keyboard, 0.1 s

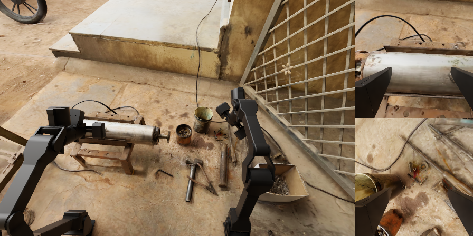R 271 689 503, 6 94 34, 56 25 -79, 86. L -365 591 420, 4 66 75, 100 0 -4, 86. Camera 863, 1 78 62, 100 -1 0

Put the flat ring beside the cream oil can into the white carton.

R> d3 f14 w4 k3 e5 j1
